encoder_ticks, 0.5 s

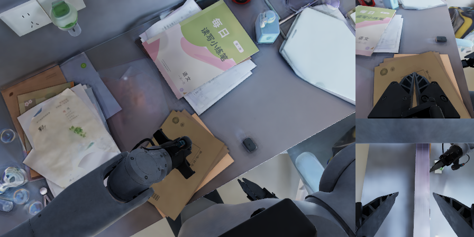R joints 41 77 -104 -57 -91 2 -82, 51 -157 -33, 95 32 -3, 3 1 100, 74. L joints 48 -45 4 -119 -42 38 3, 214 -59 36, 11 -61 -79, -98 -17 0, 0. Camera 133 17 837, 20 -11 -97, -47 -88 0
2511,2926,867,1395,1017,2068,1119,74,2600,1533,2099,695,1569,2475,2080,0

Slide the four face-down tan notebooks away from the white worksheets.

2494,2921,869,1367,1019,2072,1130,74,2596,1531,2102,695,1567,2473,2082,0
